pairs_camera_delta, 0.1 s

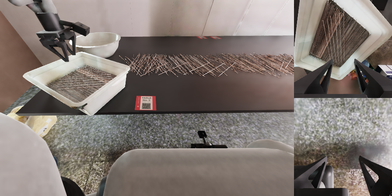R 349 345 697, 0 39 92, 100 -1 0, 89. L -313 -171 415, 0 70 71, 7 71 -70, 59. Base. Camera 389, 0 -70 -71

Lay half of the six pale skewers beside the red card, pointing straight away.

R: position x=+0 y=+0 z=+0 | L: grip=+1 | base forward=+10 left=-1 turn_left=+0.0
